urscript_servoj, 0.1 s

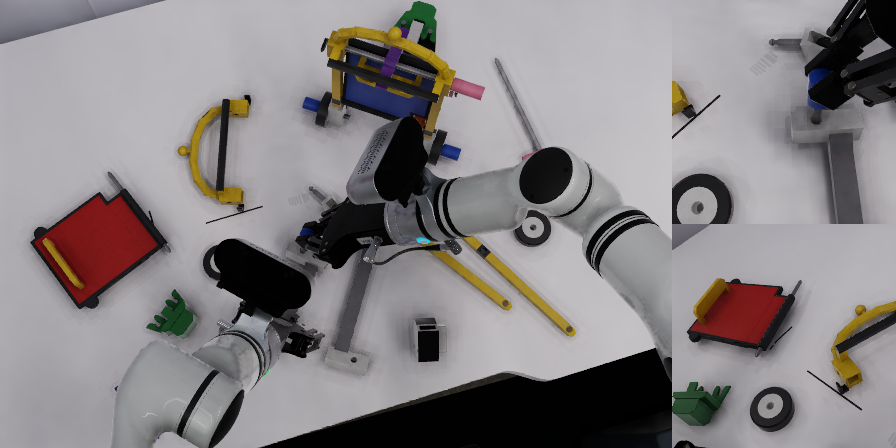R joints 44 126 -77 -24 66 46 -70, 394 13 57, 24 65 -72, 73 -61 -30, 14. L joints -25 -119 127 69 -23 -52 -2, 316 69 18, 27 -24 -93, -67 -75 0, 15. Camera 163 50 978, 25 -7 -97, -27 -96 0
servoj([0.7660, 2.1927, -1.3505, -0.4175, 1.1585, 0.8115, -1.2136]) # right
rq_move(198) # right
servoj([-0.4351, -2.0775, 2.2135, 1.2118, -0.3939, -0.9162, -0.0377]) # left
rq_move(193) # left

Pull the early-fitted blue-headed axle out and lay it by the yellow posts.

servoj([0.7492, 2.1909, -1.3644, -0.4602, 1.1400, 0.8258, -1.1774]) # right
rq_move(255) # right
rq_move(255) # left
